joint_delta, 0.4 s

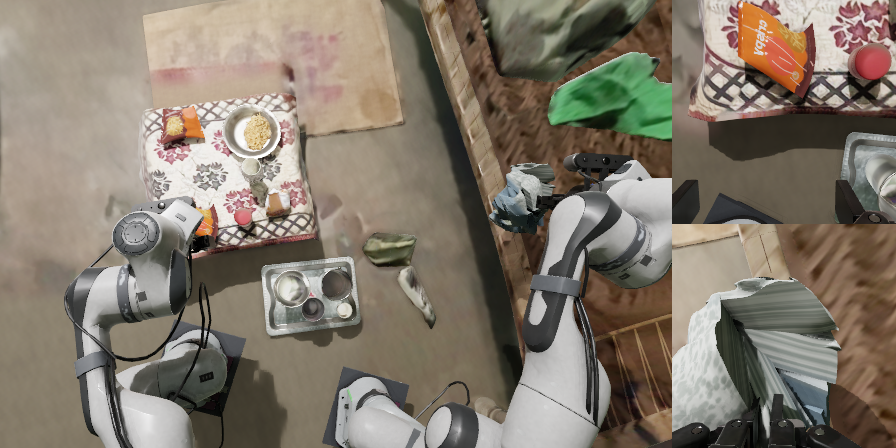R joints -8 6 -6 -83 6 100 -31, 621 -406 598, 21 3 -98, 26 -96 3, 11. L joints 31 -50 -15 -157 -12 107 -5, 287 344 401, -1 0 -100, 48 -88 0, 88. Camera 289 115 1386, 17 -10 -98, 28 -95 15

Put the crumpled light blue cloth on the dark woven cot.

R470505466504512550592489
